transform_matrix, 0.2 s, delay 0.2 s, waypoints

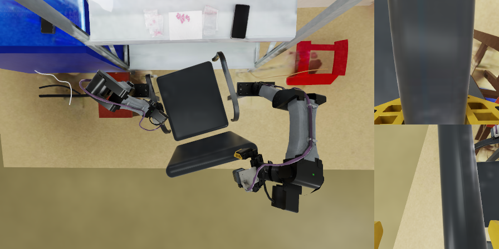R -349 -187 248, -18 58 -79, 97 24 -5, 93. L -111 228 -144, -1 2 -100, -28 96 2, 31. Camera -123 -5 866, -8 4 -100, -1 -100 -4
right matrix: -0.165 0.970 -0.181 -0.349 0.778 0.241 0.581 -0.187 0.607 -0.046 -0.794 0.248; gripper: 0.093
left matrix: -0.961 -0.276 -0.006 -0.111 -0.276 0.961 0.023 0.228 -0.001 0.024 -1.000 -0.144; gripper: 0.031

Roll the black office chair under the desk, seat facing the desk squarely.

right matrix: -0.163 0.970 -0.178 -0.350 0.784 0.237 0.573 -0.187 0.599 -0.046 -0.800 0.249
left matrix: -0.954 -0.300 0.008 -0.095 -0.300 0.954 0.002 0.230 -0.008 0.000 -1.000 -0.144; gripper: 0.000
